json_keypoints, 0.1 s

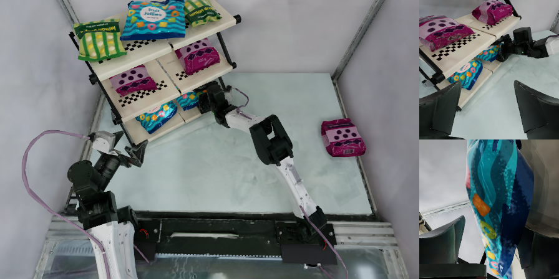R 580 100 74, 84 40 -37, -34 -16 -93, 74. L 221 265 289, 93 -36 5, -36 -93 1, 82. Camera -171 6 950, 51 3 -86, 2 -100 -2
{"right": {"points": [479.2, 51.8, 119.1, 595.5, 107.1, 117.8, 564.0, 91.9, 30.8]}, "left": {"points": [109.7, 308.2, 283.1, 202.7, 217.2, 289.5, 239.8, 312.0, 288.9]}}

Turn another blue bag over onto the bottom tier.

{"right": {"points": [479.0, 50.8, 120.5, 595.3, 106.2, 119.3, 563.7, 91.1, 32.2]}, "left": {"points": [109.6, 308.2, 283.3, 202.5, 216.8, 289.6, 239.8, 312.2, 289.1]}}
